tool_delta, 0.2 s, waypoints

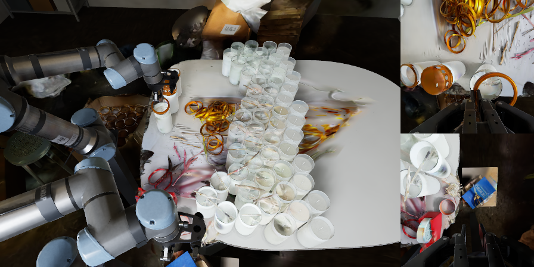R -85 779 153, 0 100 0, -9 0 -100, 28. L -182 819 778, 3 97 25, -9 25 -96, 8. Camera 1040, 0 82 57, 100 0 0

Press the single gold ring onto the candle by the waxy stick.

R500500500500500500501 L496491504500500500492
